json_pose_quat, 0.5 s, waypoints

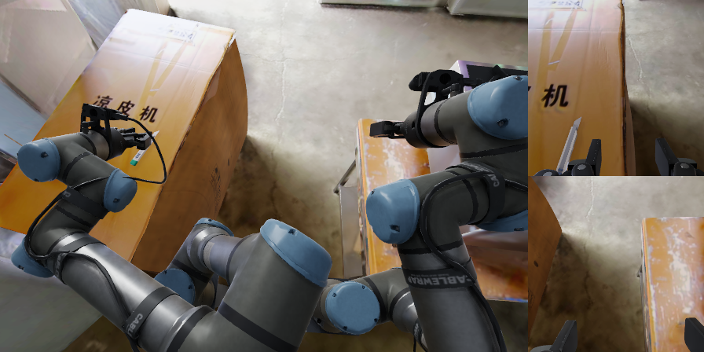R 376 -286 521, 47 -2 -88, -1 -100 1, 88. L 414 379 390, 69 -15 -71, -19 -98 2, 50. Camera 10 6 1052, 41 1 -91, 7 -100 2
{"right": {"position": [0.376, -0.286, 0.521], "rotation": [0.008, 0.971, -0.003, 0.240], "gripper": 0.088}, "left": {"position": [0.414, 0.379, 0.390], "rotation": [0.046, 0.921, -0.082, 0.377], "gripper": 0.050}}

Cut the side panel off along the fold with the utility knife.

{"left": {"position": [0.463, 0.489, 0.209], "rotation": [0.092, 0.850, -0.153, 0.495]}}
